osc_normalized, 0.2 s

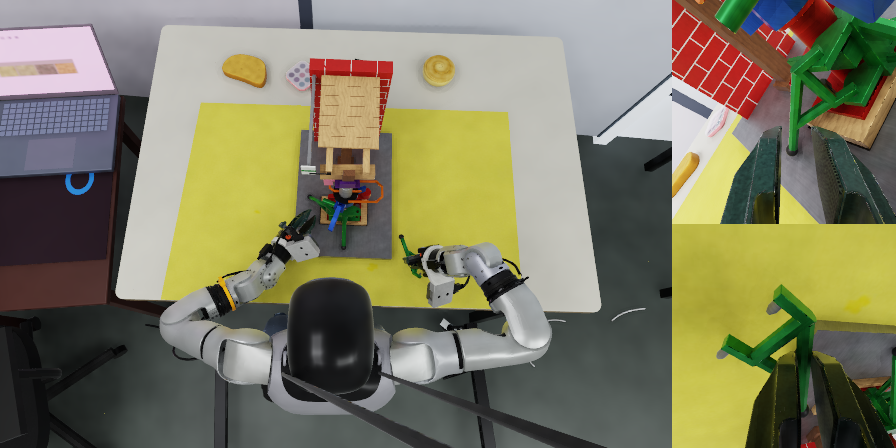R 206 -178 64, 19 35 -92, -29 91 29, 7. L 308 48 69, 81 -55 -19, -50 -48 -72, 17. Camera -5 0 1024, 30 -1 -96, 0 -100 1

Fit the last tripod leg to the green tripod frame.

[0.063, 0.035, 0.016, 0.166, 0.041, -0.150, 1.00, 0.000, 0.000, 0.000, 0.000, 0.000, 0.000, 0.57]
